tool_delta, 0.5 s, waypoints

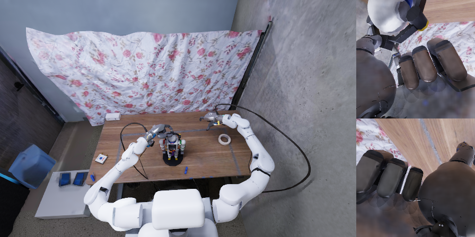R 232 1010 794, -10 98 15, 42 17 -89, 84, tips -56 -108 237, -59 -208 243, -20 -140 138, -1 -142 133, 16 -149 128. L -36 929 649, 71 70 5, -7 1 100, 13, tips -80 151 210, -81 178 216, -43 152 124, -25 150 119, -8 162 111. Camera 1284, 1 76 65, 100 -1 0

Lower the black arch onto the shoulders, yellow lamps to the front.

R500500500500500500502t500499500i500500500 L505498499500500500520t495491503i497507502m500500500
